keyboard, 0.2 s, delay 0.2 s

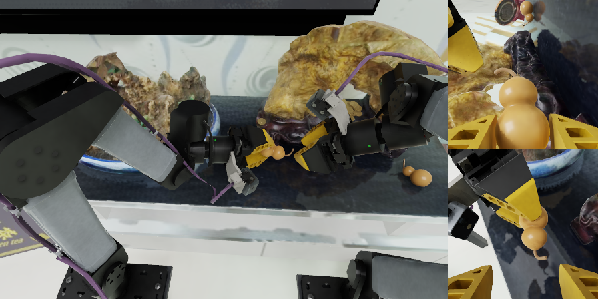R 147 394 311, -75 60 28, 47 18 86, 46. L 81 439 345, 97 21 15, -20 98 -4, 34. Camera 546, -2 78 62, 100 3 0

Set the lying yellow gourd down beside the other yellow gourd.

L> f1 x6
